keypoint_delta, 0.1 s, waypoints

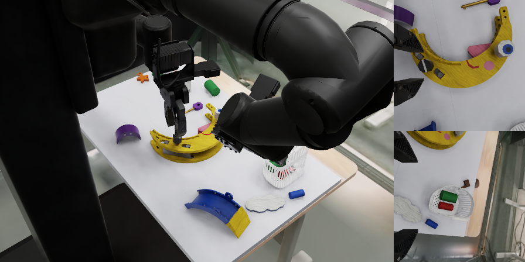R 165 722 706, 34 82 46, 80 1 -60, 108. L -57 784 857, 0 100 1, 44 1 -90, 49. Camera 898, 0 68 73, 100 0 0

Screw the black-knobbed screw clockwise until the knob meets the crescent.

R500500500499501500500501501 L503519501503499496498500504
